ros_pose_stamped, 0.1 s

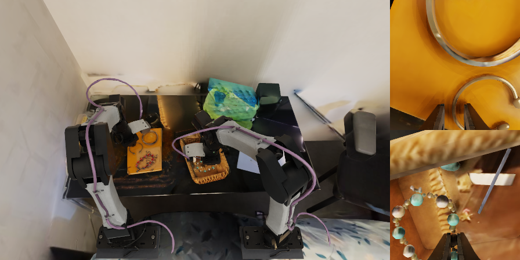R 274 -25 58, -2 13 -99, 100 9 -1, 5. L 361 284 36, 5 -9 -99, -80 -60 1, 15. Camera -89 30 893, 52 -1 -86, 0 -100 1
right_pose: {position: {x: 0.2743, y: -0.0251, z: 0.0580}, orientation: {x: -0.673, y: -0.736, z: -0.040, w: 0.051}}
right_gripper: {position: 0.0049}
left_pose: {position: {x: 0.3611, y: 0.2837, z: 0.0360}, orientation: {x: 0.892, y: -0.448, z: 0.044, w: 0.030}}
left_gripper: {position: 0.0150}

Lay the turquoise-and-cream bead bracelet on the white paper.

right_pose: {position: {x: 0.2732, y: -0.0381, z: 0.1053}, orientation: {x: -0.685, y: -0.726, z: -0.036, w: 0.049}}
right_gripper: {position: 0.0000}
left_pose: {position: {x: 0.3615, y: 0.2845, z: 0.0410}, orientation: {x: 0.894, y: -0.446, z: 0.039, w: 0.030}}
left_gripper: {position: 0.0148}
